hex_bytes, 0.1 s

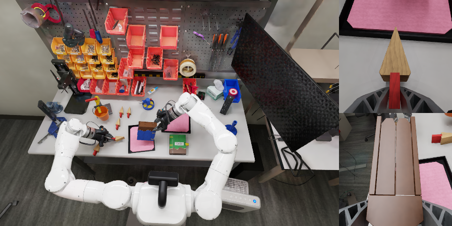R -88 1022 551, -72 66 -21, -10 20 97, 44. L -391 1149 525, 59 80 12, 19 0 -98, 10. Camera 1198, 1 84 54, 100 -1 0

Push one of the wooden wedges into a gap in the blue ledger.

86086888F7E1754728FFF800800800800800800FFF
